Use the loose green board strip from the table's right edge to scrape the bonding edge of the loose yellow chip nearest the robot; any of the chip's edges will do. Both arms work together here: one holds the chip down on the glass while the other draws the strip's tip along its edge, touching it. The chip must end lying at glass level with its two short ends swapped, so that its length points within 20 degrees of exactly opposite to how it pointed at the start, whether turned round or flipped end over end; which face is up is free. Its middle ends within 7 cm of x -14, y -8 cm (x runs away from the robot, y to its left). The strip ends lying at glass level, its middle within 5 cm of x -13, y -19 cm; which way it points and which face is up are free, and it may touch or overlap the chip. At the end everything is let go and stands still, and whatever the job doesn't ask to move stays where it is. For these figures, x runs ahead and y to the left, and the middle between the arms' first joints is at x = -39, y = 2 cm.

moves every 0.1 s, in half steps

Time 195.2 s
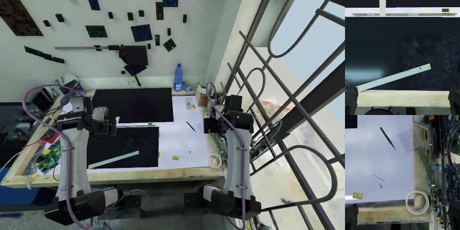C552 R554644344500587549600499502090 L420647340498589545600500506090

R504510504498500498460 L512510499498502500460
R507520511496498496460 L524520498498502498460
R515538517493496493460 L547534496496504498460
R518550526491494489476 L559538495496504498460
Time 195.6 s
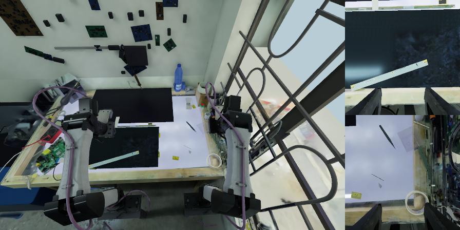C552 R554646345500588547600499503042 L424652339500591542600499503042

R525560532489492485485 L573540496498504496460
R529564539489492483500 L579546496498500496477
R535570543490490481500 L587554497497500494500
R536574545490490479500 L590558499497498494500
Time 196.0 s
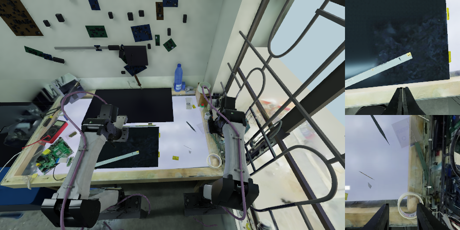C552 R558659350504592539599493508027 L441663337506594535600496494000

R538580547490488477500 L596562500497498494500
R542582550490488475500 L600564502497498494500
R544584552488488475500 L606568503497498492500
R546584554488488475500 L608574507495496492500
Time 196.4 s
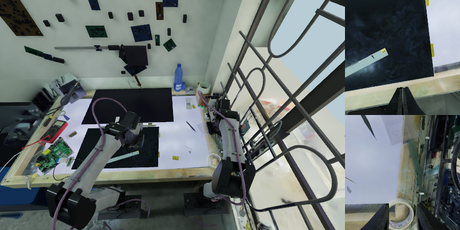C552 R563673357511594532598484515027 L458675334510595529599493488000

R546586554488488475500 L612580505493496491500
R546586550486488473500 L614578507493496491500
R546586548486488473500 L614578507495496490500
R546586548486488473500 L612576507495498490500
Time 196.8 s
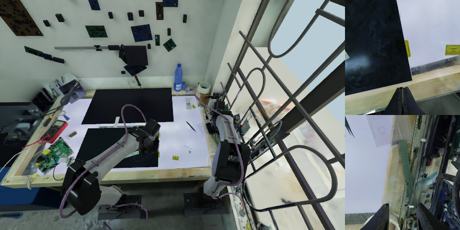C552 R568687365519595525594475522027 L477689333513597521598490484000

R544584546486490475500 L610576505495498490500
R543582544486490475500 L610574505493500487500
R539574541488490477500 L604572503493500487500
R539564541490490477500 L598568502493500487500
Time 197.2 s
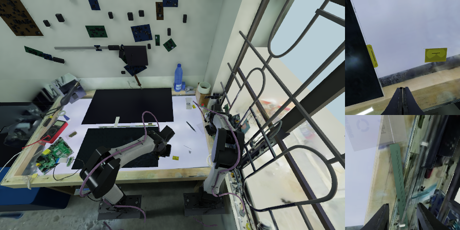C552 R574702370527595517591469529027 L492702332516598515597487482000

R537552541492490479500 L588560503493500487500
R535544543494490479500 L584552505495502488500
R531534537495492484500 L569538510497500488500
R526528528495494486500 L557530511499500488500
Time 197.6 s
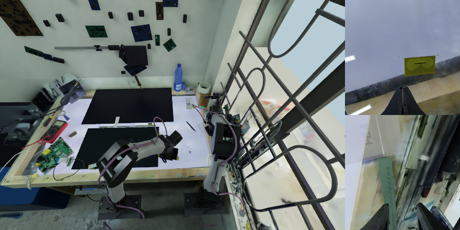C552 R578711375533593515587464534027 L502713331518598511597485480000

R519514518497496490500 L537514509499500490500
R513504511497498492500 L525504508500500494500
R509498507499498494500 L518496505
R508498505 L516494505
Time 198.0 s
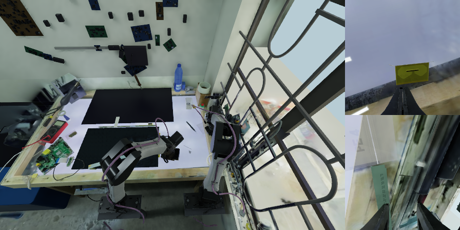C552 R579712377535592515586462535027 L504714331520597511596482480000

R506500502 L514496503
R506500500 L512496503
R504500500 L508498501
hold
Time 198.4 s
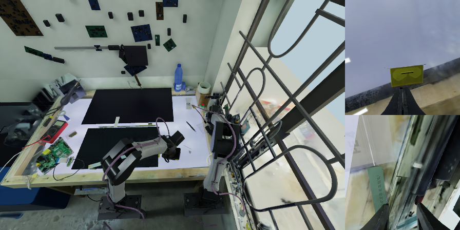C552 R580712377537592515585460535027 L506714332521597512596481480000

hold
R500502496
hold
hold
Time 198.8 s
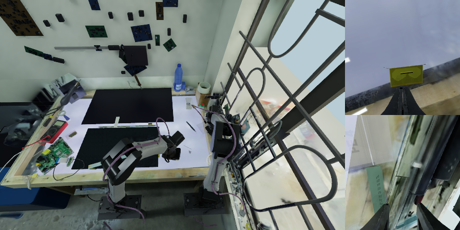C552 R580712377537592515585460535027 L506714332521597511596481480000

R500512496498502502500 L506510500498498500500
R500522496 L512516501
R498526496498502504500 L514520503
R498524496 L514516505
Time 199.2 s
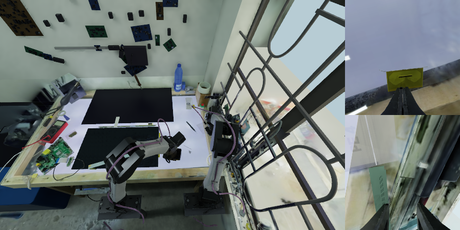C552 R580715377537592513585461536027 L507717332520597510597482481000

R498520500 L511512507
R496520500 L509510507
R494524498 L506510504
R492528495 L502512502
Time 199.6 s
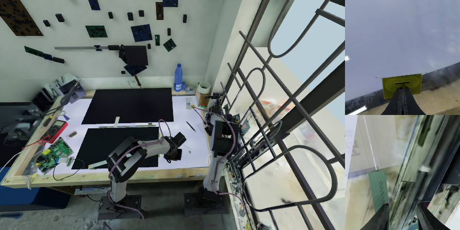C552 R580716377537592513585461536027 L508718332521597510596481481000

R491528493 L500510502
R493522493 L496510500
R495516494 L494510496
R494512496 L492510495
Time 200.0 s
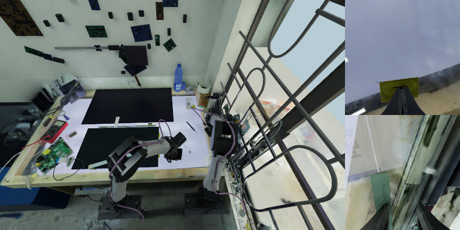C552 R580717377537592513585461536027 L509718333522597511596481481000

R495512494 L492510495
R495512494 L492510495
R495512494 L493510493
R495512494 L492508495
